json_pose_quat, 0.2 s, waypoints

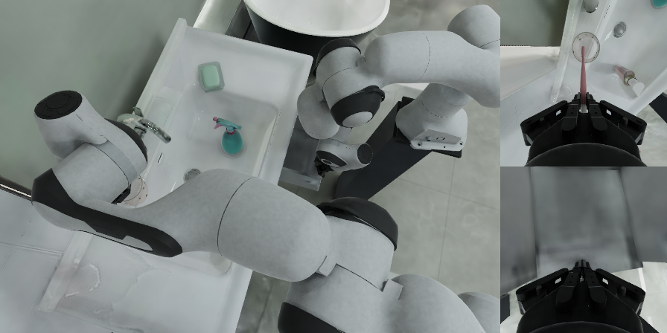R 240 -248 -352, 33 -15 -93, -15 -98 11, 1. L 752 230 212, 5 26 -96, -93 -35 -15, 11. Camera 380 313 963, 10 -33 -94, -96 -28 0
{"right": {"position": [0.240, -0.248, -0.352], "rotation": [0.065, 0.981, -0.067, 0.171], "gripper": 0.001}, "left": {"position": [0.752, 0.230, 0.212], "rotation": [0.125, -0.820, 0.556, 0.053], "gripper": 0.011}}

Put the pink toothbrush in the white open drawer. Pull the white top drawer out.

{"right": {"position": [0.222, -0.249, -0.357], "rotation": [0.065, 0.982, -0.066, 0.162], "gripper": 0.000}, "left": {"position": [0.751, 0.230, 0.213], "rotation": [0.126, -0.822, 0.553, 0.054], "gripper": 0.000}}
